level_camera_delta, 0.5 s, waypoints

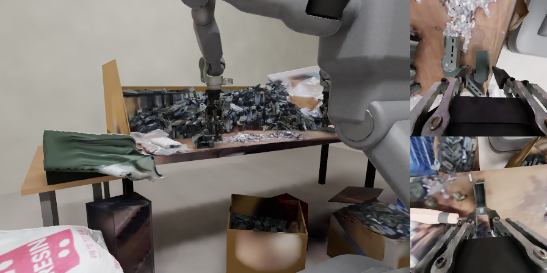R 681 220 1408, -1 100 3, -90 0 -44, 25. L 37 205 1079, 1 100 0, 53 0 -85, 50. Camera 262, 0 20 98, 100 0 0

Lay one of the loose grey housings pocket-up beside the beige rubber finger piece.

R499504500501500501513 L500512498499500500458
